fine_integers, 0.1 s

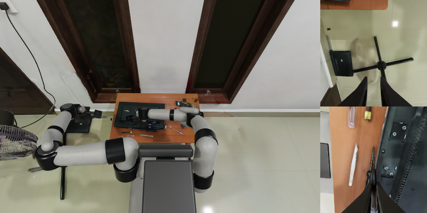R 371 137 93, 0 9 -100, 99 13 1, 7. L 322 463 223, 1 0 -100, -100 0 -1, 17. Camera -192 20 1191, 54 0 -84, 1 -100 1
37081,13699,9250,-20356,-23156,-1023,662,32178,46296,22346,-22218,22107,-7,1721

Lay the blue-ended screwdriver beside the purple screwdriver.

33303,20764,5957,-20456,-22062,-2016,88,32180,46299,22348,-22213,22093,-8,1756
